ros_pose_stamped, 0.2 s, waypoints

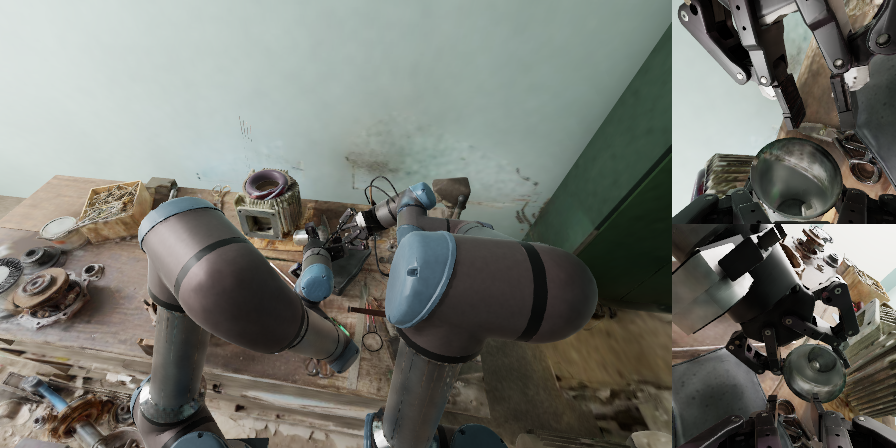R 576 -17 161, 13 72 -68, 83 29 47, 33. L 599 57 144, 88 6 -47, -44 -25 -86, 66. Camera -56 7 905, 68 -2 -73, -3 -100 0
right_pose: {position: {x: 0.5761, y: -0.0170, z: 0.1608}, orientation: {x: -0.463, y: -0.792, z: -0.375, w: 0.136}}
right_gripper: {position: 0.0335}
left_pose: {position: {x: 0.5989, y: 0.0574, z: 0.1441}, orientation: {x: -0.687, y: 0.511, z: -0.392, w: 0.336}}
left_gripper: {position: 0.0660}

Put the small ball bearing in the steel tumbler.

right_pose: {position: {x: 0.5651, y: -0.1178, z: 0.1330}, orientation: {x: -0.493, y: -0.846, z: -0.194, w: 0.056}}
right_gripper: {position: 0.0368}
left_gripper: {position: 0.0264}
